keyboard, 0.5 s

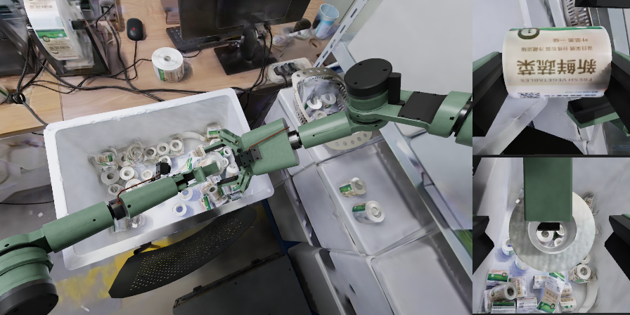R 25 465 152, -76 64 -11, -41 -33 85, 74. L 10 475 147, 78 35 52, 46 -88 -10, 57. Camera 880, 16 92 36, 98 -17 0

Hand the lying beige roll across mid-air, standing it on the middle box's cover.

R> x39 L> r1 x11
